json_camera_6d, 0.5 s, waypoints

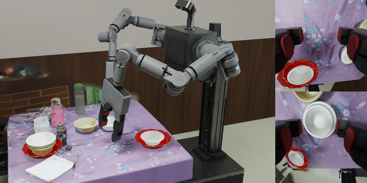R -166 104 1927, -3 100 1, 9 -1 100, 106. L -151 210 1646, -19 82 54, -55 -55 63, 106. Camera 881, 0 -94 -34
{"right": {"position": [-0.166, 0.104, 1.927], "rotation": [-0.996, -0.032, 0.087, 0.087, -0.010, 0.996], "gripper": 0.106}, "left": {"position": [-0.151, 0.210, 1.646], "rotation": [-0.812, 0.178, -0.556, -0.552, -0.546, 0.630], "gripper": 0.106}}

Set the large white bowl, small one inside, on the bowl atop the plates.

{"right": {"position": [-0.189, 0.047, 2.027], "rotation": [-0.995, -0.031, 0.095, 0.096, -0.017, 0.995], "gripper": 0.106}, "left": {"position": [-0.151, 0.209, 1.647], "rotation": [-0.813, 0.182, -0.553, -0.551, -0.546, 0.631], "gripper": 0.106}}
